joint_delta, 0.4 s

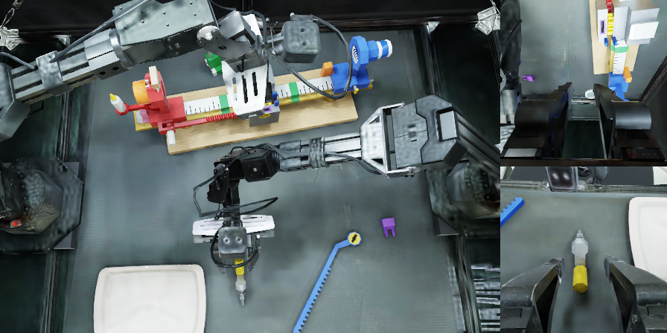R joints -4 43 -15 55 76 -117, -149 40 59, -80 -2 -59, -4 100 2, 41. L joints 17 15 -23 -4 76 12, 128 -20 275, 3 -38 -92, 100 6 1, 20. Camera -171 13 885, 27 -1 -96, -3 -100 0

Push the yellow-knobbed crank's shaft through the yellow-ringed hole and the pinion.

R517515508505486499499 L500500500500500500499
